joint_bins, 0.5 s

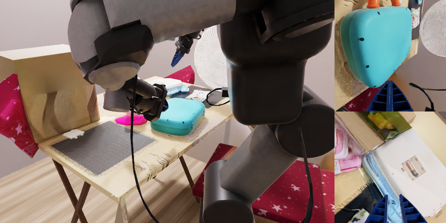R joints 55 -121 17 -74 -36 -40 -34, 255 -642 169, 47 5 -88, 32 -94 12, 17. L joints -77 31 -100 -87 -22 -26 -77, 224 -163 125, -32 -80 -51, -19 -47 86, 0. Camera 109 638 459, 13 -91 -40, -99 -14 0

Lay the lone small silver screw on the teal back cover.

202 97 99 125 48 151 200 40 128 128 128 128 128 128 128 0
